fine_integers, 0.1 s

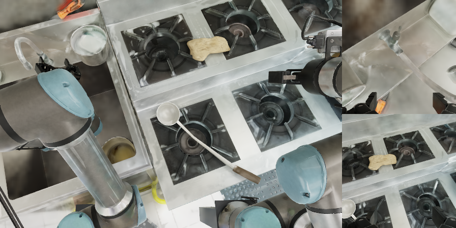R 376 -323 772, 50 1 -86, 1 -100 0, 88. L 603 425 520, 83 52 -20, -30 72 62, 88. Camera 75 -3 1318, 35 -2 -94, -3 -100 1
37557,-32298,77160,-30266,-166,-8149,8758,60325,42543,51954,1260,18567,8851,8760

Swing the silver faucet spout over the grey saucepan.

37557,-32299,77160,-30266,-166,-8149,8760,60337,42517,51989,1264,18574,8842,8312
